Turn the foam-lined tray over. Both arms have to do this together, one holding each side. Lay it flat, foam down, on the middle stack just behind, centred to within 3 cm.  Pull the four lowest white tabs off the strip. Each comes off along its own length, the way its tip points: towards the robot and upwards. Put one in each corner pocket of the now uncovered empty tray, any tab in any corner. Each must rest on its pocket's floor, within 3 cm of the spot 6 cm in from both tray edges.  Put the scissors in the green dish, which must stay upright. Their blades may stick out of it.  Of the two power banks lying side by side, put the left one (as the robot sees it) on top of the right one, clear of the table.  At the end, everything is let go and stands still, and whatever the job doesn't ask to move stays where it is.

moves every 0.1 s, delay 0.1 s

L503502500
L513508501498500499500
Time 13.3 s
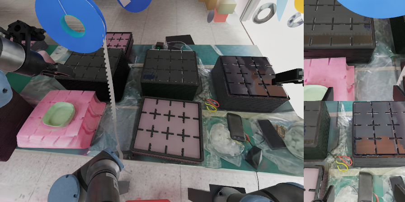C557 R606584321506587550599500489088 L412587340506588547599499489087

L527517501495501498500
L544527499492501498500
L561537497490501498500
L574545493489501499500
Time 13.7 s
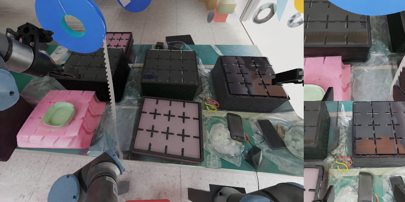C557 R606584321506587550599500489088 L417590340508589544599497488087

L584550488488501500500
L590553482488501501500
L590552476490501503500
L586550471491501504500
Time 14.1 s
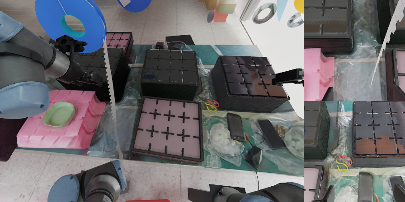C557 R606584321506587550599500489088 L437602338508593535599496488087

L577544469494501505500
L564537471495501504500
L548528476497501504500
L531518484
